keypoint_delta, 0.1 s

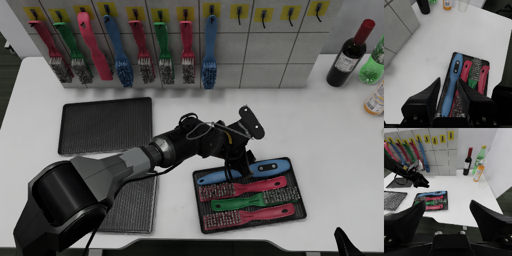R 285 595 99, -14 48 87, 99 10 10, 99. L 105 736 312, 51 84 20, 41 -3 -91, 37. Camera 853, -3 89 46, 100 3 0

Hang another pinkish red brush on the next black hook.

R500500500500500500500500500 L524504476460522465468523478
